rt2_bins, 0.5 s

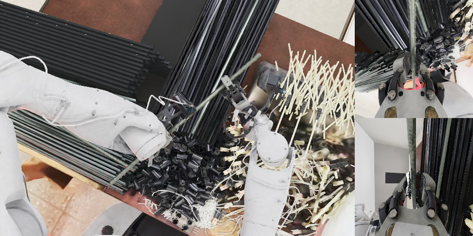R 595 113 237, 48 85 -21, 13 -31 -94, 35. L 376 171 198, 29 -7 -95, -28 -96 -1, 12. Camera 224 31 1216, 20 14 -97, 56 -83 0

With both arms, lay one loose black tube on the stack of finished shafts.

0 106 100 135 127 129 111 182 155 131 126 120 137 149 255
